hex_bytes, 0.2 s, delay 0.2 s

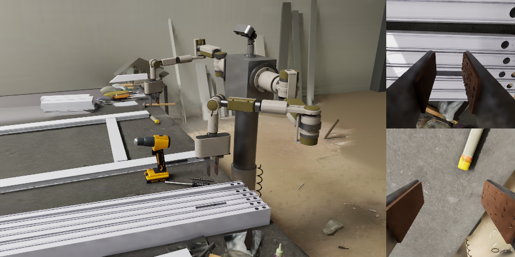R -290 691 2449, -1 100 -1, 73 1 68, 61. L 83 674 1304, 1 100 0, 96 -1 29, 26. Camera 865, 0 34 94, 100 0 0

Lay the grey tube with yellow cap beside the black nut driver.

9838989C67FE8059514717FB8017FF7FD80F80CAF5
